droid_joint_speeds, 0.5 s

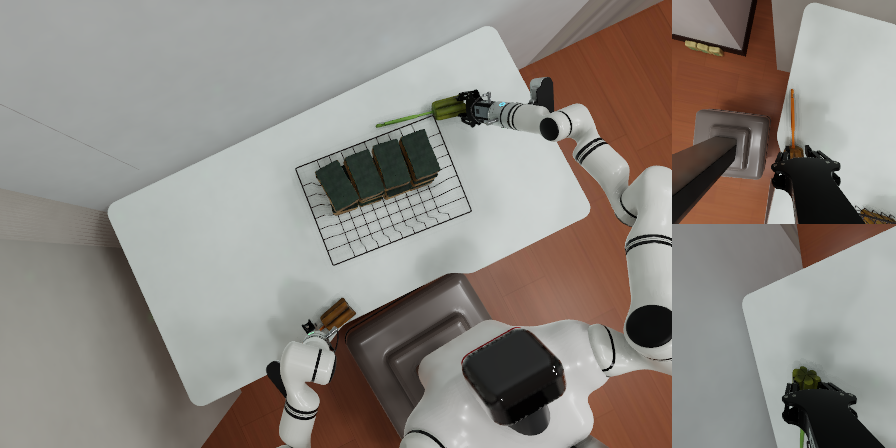R joints 38 84 -126 -41 89 35 90, 528 -333 46, 54 17 -82, -84 22 -50, 33. L joints -12 -93 108 120 -45 -107 -144, 203 260 84, 1 0 -100, 98 18 1, 33. Camera 329 139 1225, 7 -4 -100, -49 -87 0

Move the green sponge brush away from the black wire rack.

[-0.29, -0.18, 0.07, -0.20, 0.01, -0.05, 0.05, 0.52, -0.01, 0.03, 0.03, 0.00, -0.02, 0.03, -0.03, 0.45]
